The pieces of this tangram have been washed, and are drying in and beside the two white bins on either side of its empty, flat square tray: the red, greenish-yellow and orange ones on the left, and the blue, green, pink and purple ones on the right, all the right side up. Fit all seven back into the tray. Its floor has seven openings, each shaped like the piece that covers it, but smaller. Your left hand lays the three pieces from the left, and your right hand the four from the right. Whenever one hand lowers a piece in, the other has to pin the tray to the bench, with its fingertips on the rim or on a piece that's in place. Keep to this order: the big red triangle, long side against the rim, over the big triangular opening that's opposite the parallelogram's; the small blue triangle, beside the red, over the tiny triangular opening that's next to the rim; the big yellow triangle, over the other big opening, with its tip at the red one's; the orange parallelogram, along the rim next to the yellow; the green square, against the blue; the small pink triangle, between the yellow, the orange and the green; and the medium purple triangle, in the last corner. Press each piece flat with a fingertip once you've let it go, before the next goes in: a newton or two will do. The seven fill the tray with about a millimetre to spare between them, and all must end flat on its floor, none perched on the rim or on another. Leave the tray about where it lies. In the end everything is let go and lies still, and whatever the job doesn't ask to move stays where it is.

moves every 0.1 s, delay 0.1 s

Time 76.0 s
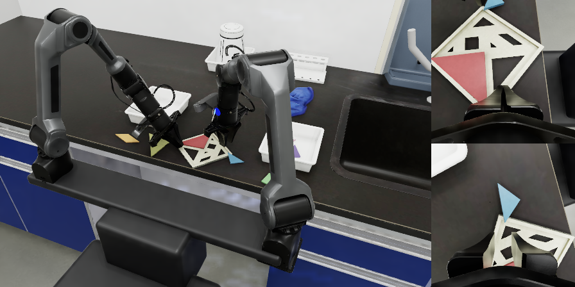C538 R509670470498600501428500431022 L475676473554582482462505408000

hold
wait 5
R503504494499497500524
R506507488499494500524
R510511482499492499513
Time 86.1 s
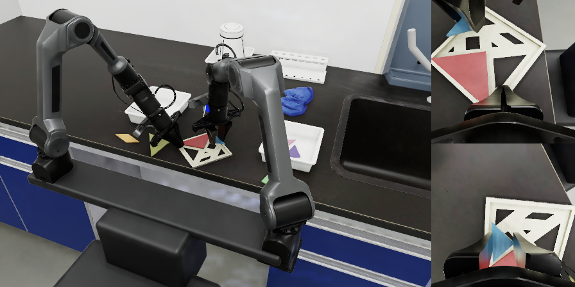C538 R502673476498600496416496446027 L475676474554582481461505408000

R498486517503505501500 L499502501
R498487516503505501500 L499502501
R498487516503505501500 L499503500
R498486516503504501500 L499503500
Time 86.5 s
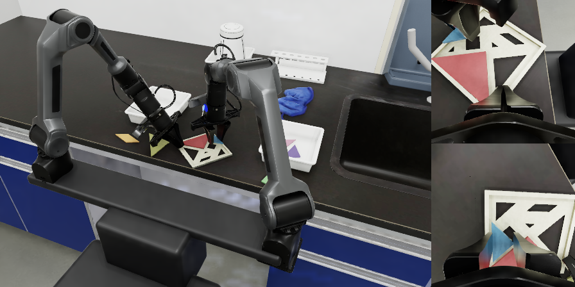C538 R501675478498600494414495450027 L475676474554582481461504408000

R499485515504504501500 L499503501
R500483513504503501500 L498503501
R500481511504502501500 L497504501
R500480511505502501500 L498504500
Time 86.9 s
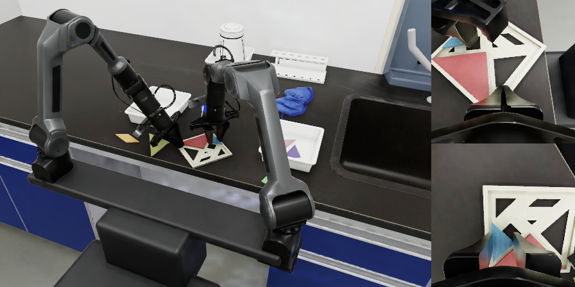C538 R500677480498600493412495452027 L475676474555581481461504408000

R501479510505501501500 L498504500
R501480510505501501500 L498504500
R501481509504501501500 L497504500
R501485507504501501500 L497504500
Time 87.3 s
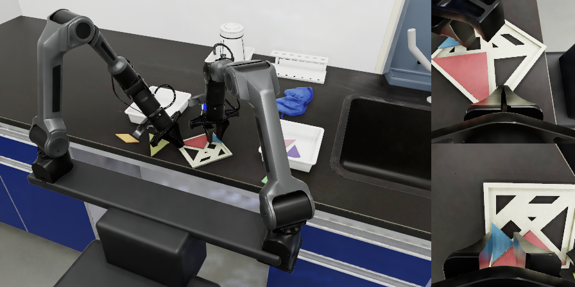C538 R500675481498600495412495453027 L475676474555581481461505408000

R500491504 L497504500
R500497501 L497504500
L497504500
L497504500
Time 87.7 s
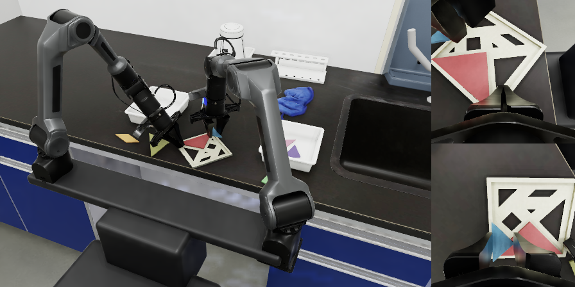C538 R500671482497600497412496454027 L475676474555581481461505408000

L497504500
R500506501 L497504500
R500510501 L497504500
R500514501 L497504500
R500516501 L497504500
R500516500 L497504500
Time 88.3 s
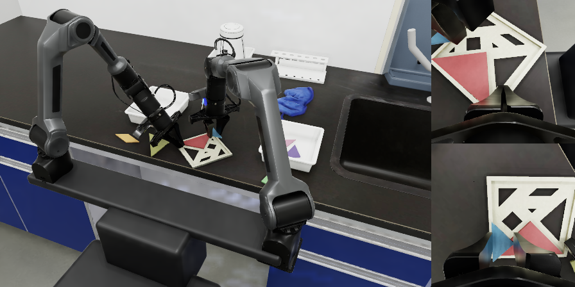C538 R500672483497600498412496454027 L475676474555581481461505408000

R499514501 L497504500
R498513501 L497504500
R497513502500500500500 L497504500
R496511503 L497504500
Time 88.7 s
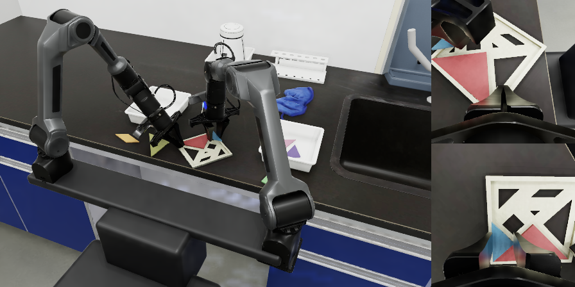C538 R500676483497600497411496454027 L475676474555581481461505408000

R496509503 L497504500
R496508503 L497504500
R496507502 L497504500
R496506503 L497504500
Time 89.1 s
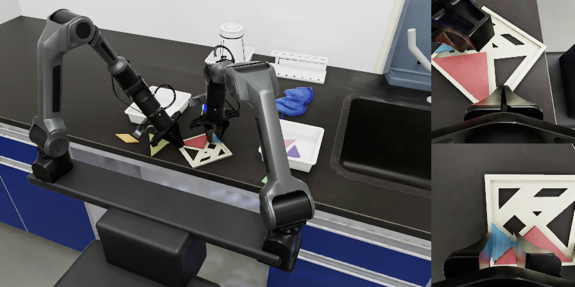C538 R500678483497600497411496454027 L475676474555581481461505408000

R496504503 L497504500
R496504502 L497504500
R496503502 L497504500
R496503502 L497504500
R497503502 L497504500
R498503501 L497504500
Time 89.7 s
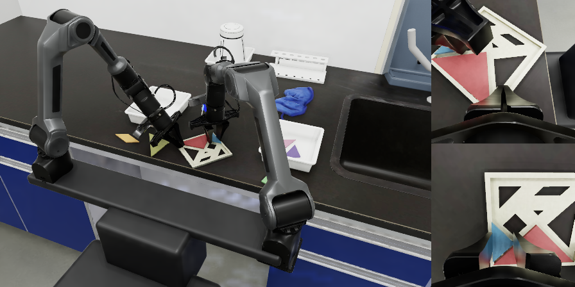C538 R500678484497600497411496454027 L475676474555581481461505408000

R499503500 L497504500
R499502500 L497504500
R499502500 L497504500
R499502500 L497504500
R499502499 L497504500
R500502499 L497504500
R500502499 L497504500
L497504500
L497504500
L497504500
L497504500
L497504500
L497504500
R500501499500500500514 L497504500
R500501499500500500505 L497504500
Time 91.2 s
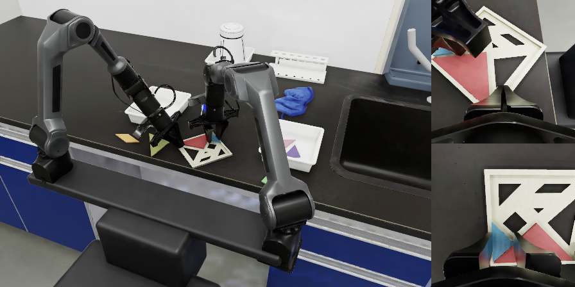C538 R499678484497600498411496454029 L475676474555581481461505408000

R501501500 L497504500
R503502500 L497504500
R503501499 L497504500
R503501499 L497504500
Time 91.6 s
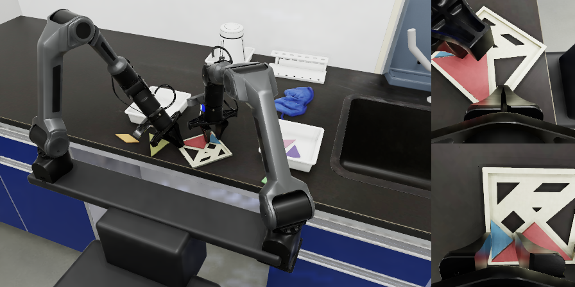C538 R499678484497600499412497453032 L475676474555581481461505408000

R503501499 L497504500
R503499499 L497504500
R503496499 L497504500
R503494499 L497504500
R503492499 L497504500
R503492499 L497504500
R503492499 L497504500
R503492499 L497504500
R503492499 L497504500
R503493499 L497504500
R503492499 L497504500
R502493500 L497504500
R502493500 L497504500
R502494500 L497504500
R501494502 L497504500
R501495502 L497504500
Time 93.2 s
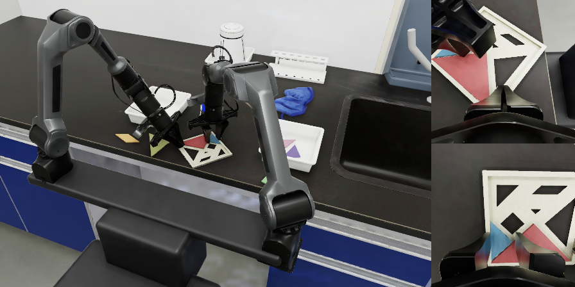C538 R499678483497600498412496453032 L475676474555581481461505408000

R501497502 L497504500
R500498502 L497504500
L497504500
L497504500
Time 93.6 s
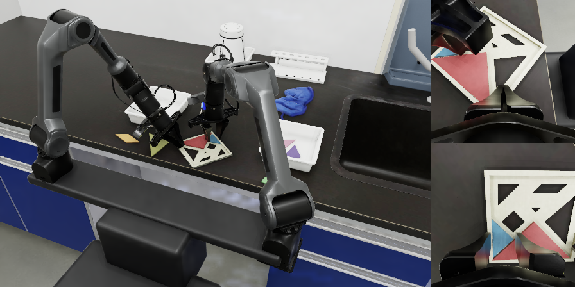C538 R499676484497600498412496454032 L475676474555581481461505408000

L497504500
L497504500
R500501496501500499495 L497504500
R499501493501500499495 L497504500
R499502490501500498493 L497504500
R498503488501500498493 L497504500
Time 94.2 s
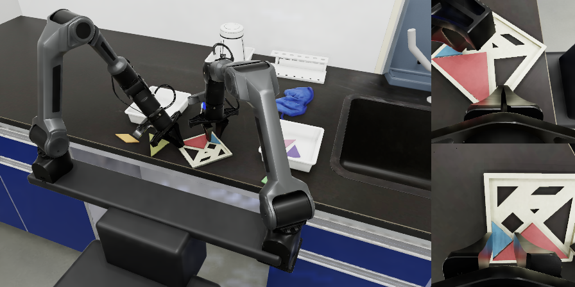C538 R499676483497600498411496454027 L475676474555581481461505408000

R497504488501499498493 L497504500
R497504488501499498493 L497504500
R498505489501499498493 L497504500
R498505490501499497493 L497504500
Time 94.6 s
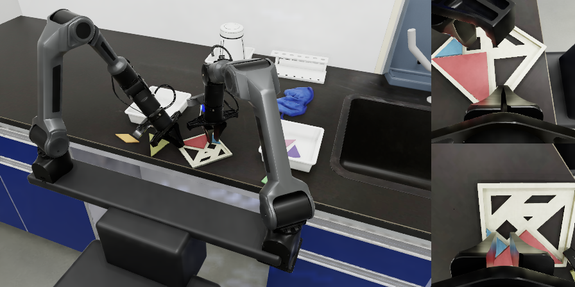C538 R499675479498600498411497455016 L475676474555581481461505408000

R499505492501499498494 L497504500
R499506495501499498495 L497504500
R500508497501499498495 L497504500
R500509498501499498495 L497504500
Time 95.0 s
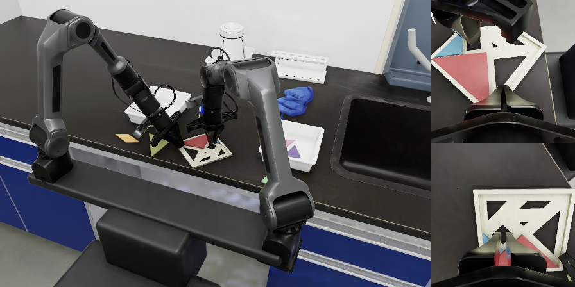C538 R498676477498600499411498455005 L475676474555581481461505408000

R500509498 L497504500
R500510498 L497504500
R500510498 L497504500
R500511498 L497504500
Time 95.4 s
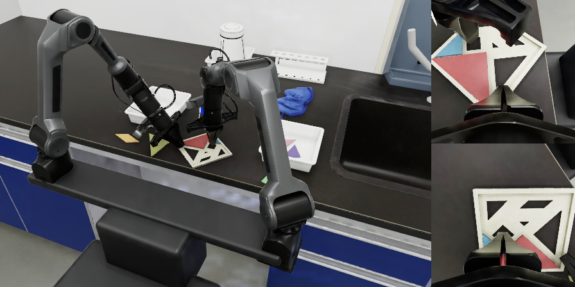C538 R498676477498600500411498455000 L475676474555581481461505408000

R500511497 L497504500
R500511497 L497504500
R501511497 L497504500
R501511497 L497504500
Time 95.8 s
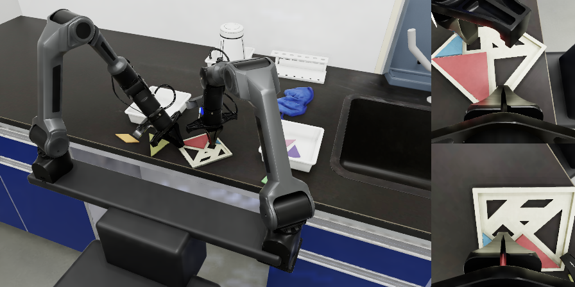C538 R498676478498600500411499455000 L475676474555581481461505408000

R501511497 L497504500
R501511497 L497504500
R501509497 L497504500
R500505498 L497504500
R500502499 L497504500
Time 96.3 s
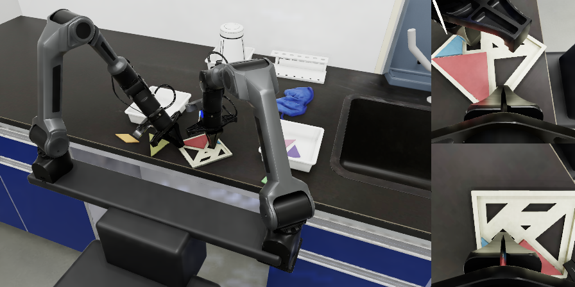C538 R498679477500600500411500454000 L475676474555581481461505408000

L497504500
R500500501 L497504500
R500500502 L497504500
R500500504 L497504500
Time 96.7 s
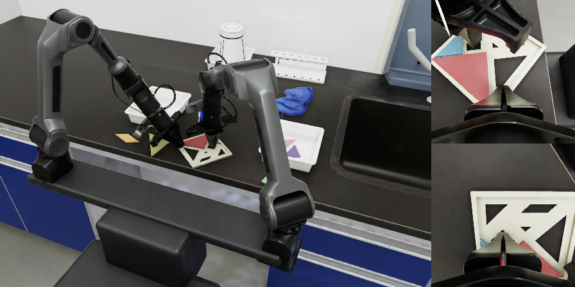C538 R498679477500600500411500454000 L475676474555581481461505408000

R500498505 L497504500
R500498506 L497504500
R499499506 L497504500
R499499506 L497504500
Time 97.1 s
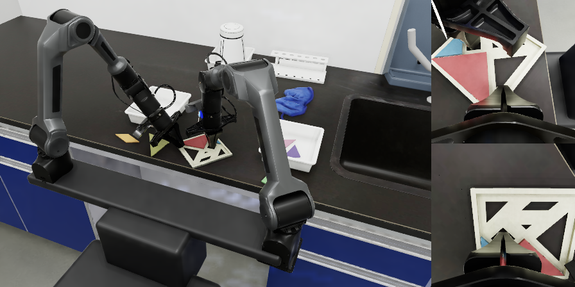C538 R498679478500600500411500454000 L475676474555581481461505408000

R500499505 L497504500
R500499505 L497504500
R501499505 L497504500
R501499505 L497504500
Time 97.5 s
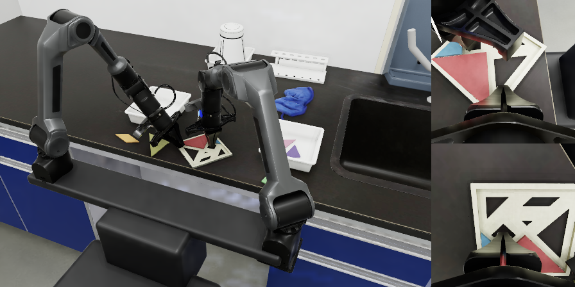C538 R498679479500600500411500454000 L475676474555581481461505408000

R501499506 L497504500
R502499506 L497504500
R502499506 L497504500
R502499505 L497504500
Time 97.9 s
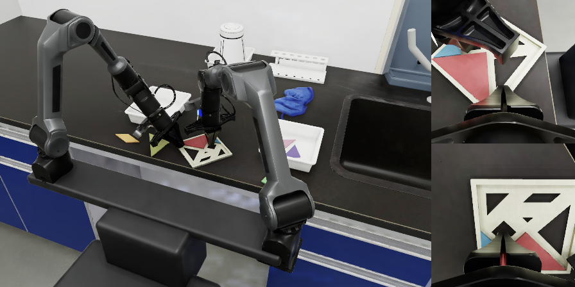C538 R497679480500600500411500454000 L475676474555581481461505408000

R503499504 L497504500
R503499503 L497504500
R503499503 L497504500
R503499500 L497504500
R503498497 L497504500
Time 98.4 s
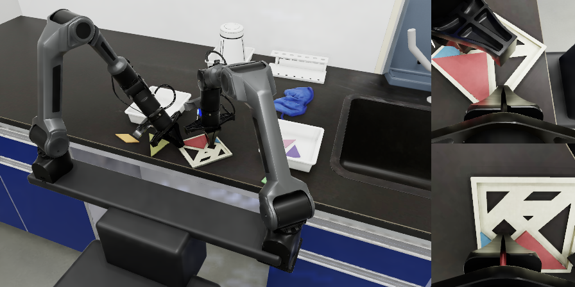C538 R497679481500600500411500454000 L475676474555581481461505408000

R503496497 L497504500
R503494497 L497504500
R502492497 L497504500
R502490498 L497504500
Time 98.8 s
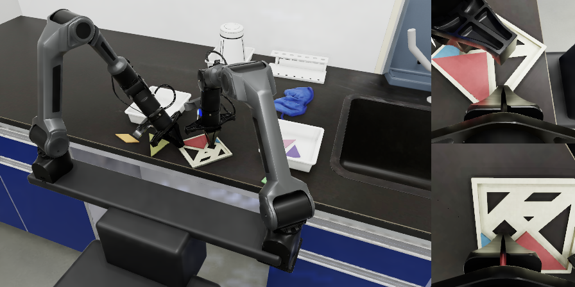C538 R497679480500600500411500454000 L475676474555581481461505408000

R502490498 L497504500
R502491498 L497504500
R502492499 L497504500
R502493499 L497504500
R502493499 L497504500
R501493499 L497504500
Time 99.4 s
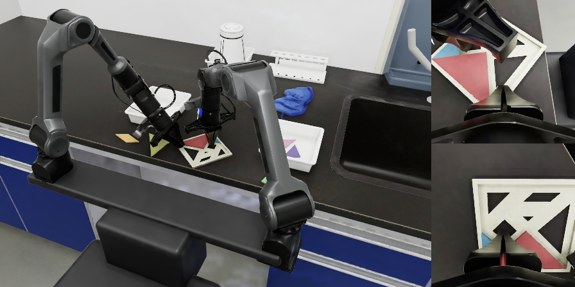C538 R497678480500600500411500454000 L475676474555581481461505408000

R501494499 L497504500
R501497499 L497504500
L497504500
L497504500
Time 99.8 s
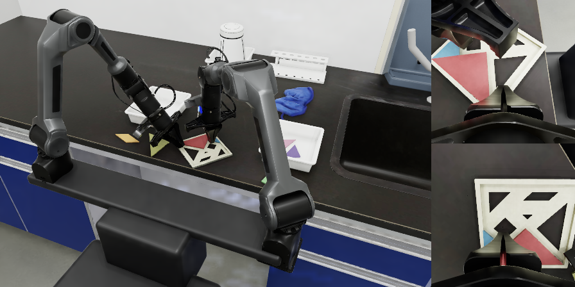C538 R498677480500600500411500454000 L475676474555581481461505408000

L497504500
L497504500
L497504500
R500500505501500501500 L497504500
R499499511503500502500 L497504500
R499499516504500503500 L497504500
R497498520506500504500 L497504500
R496500515504500503500 L497504500
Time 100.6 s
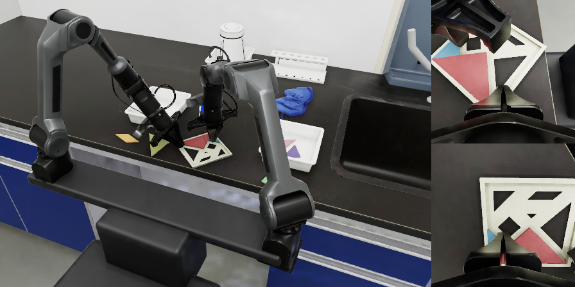C538 R499676482499600501411500454000 L475676474555581481461505408000

R495501515504500503500 L497504500
R494501516504500503500 L497504500
R494501517505501504500 L497504500
R494501514505501503500 L497504500
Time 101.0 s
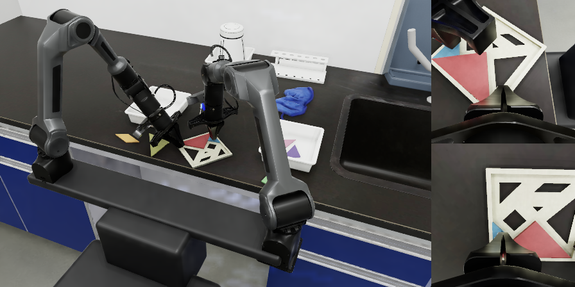C538 R499676485498600504412500453000 L475676474555581481461505408000

R495502511504501503500 L497504500
R495502509503501502500 L497504500
R495504507502501502500 L497504500
R495504507502501502500 L497504500
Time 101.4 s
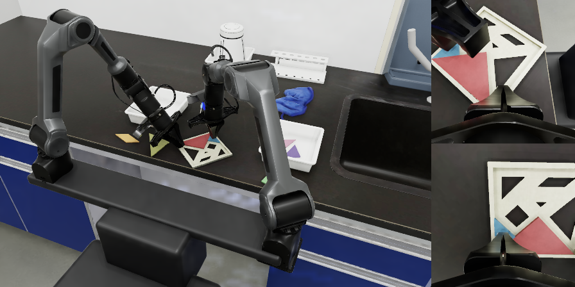C538 R499676486498600505412500453000 L475676474555581481461505408000

R494504507502501502500 L497504500
R494504508503501502500 L497504500
R495504508503501503500 L497504500
R495504508503500503500 L497504500
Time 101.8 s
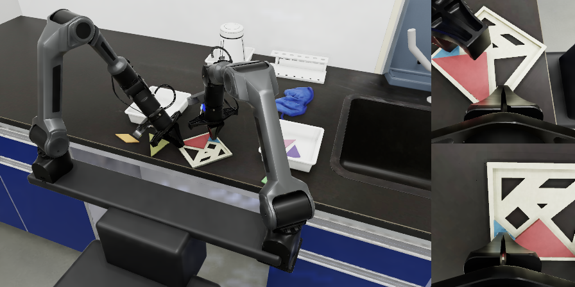C538 R499677486498600505412500453000 L475676474555581481461505408000

R495504506502500502500 L497504500
R496505505 L497504500
R496505505 L497504500
R496504505 L497504500
